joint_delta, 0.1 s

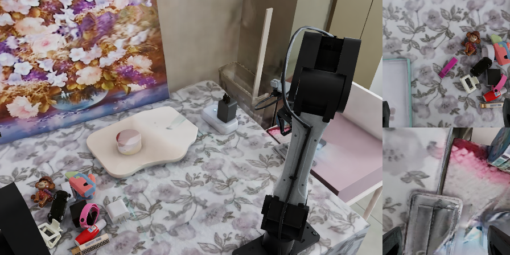R joints -51 102 73 -54 -11 -61, 246 -479 82, 24 2 -97, 19 -98 2, 74. L joints 12 78 99 -83 5 11, 283 272 310, 47 0 -88, -1 -100 -1, 98. Camera -283 143 706, 67 -38 -64, -49 -87 0

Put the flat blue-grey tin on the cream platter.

R443537544467478440499
